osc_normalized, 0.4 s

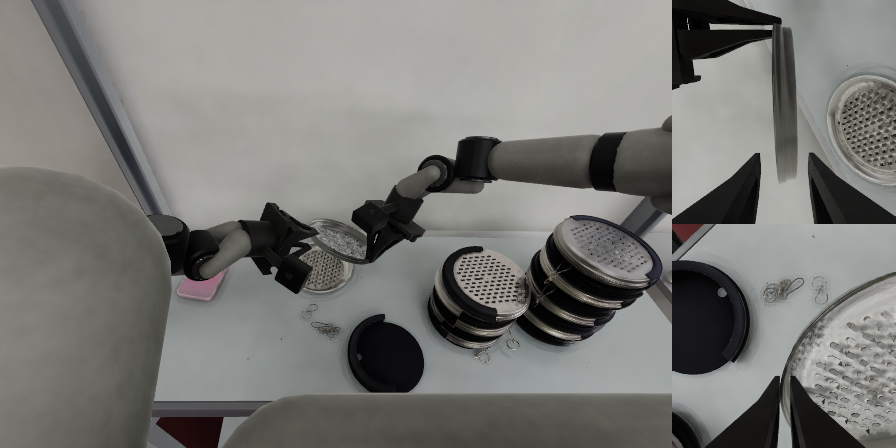R 455 -17 144, -31 40 -86, 73 68 5, 6. L 465 100 178, 48 -71 -52, -33 40 -86, 30. Base. Camera 65 63 618, 71 -2 -71, -1 -100 2

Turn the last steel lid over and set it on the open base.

[0.000, 0.000, 0.000, 0.000, 0.000, 0.000, 1.00, 0.025, -0.059, -0.047, -0.010, 0.025, -0.001, 0.34, 0.000, 0.000, 0.000]
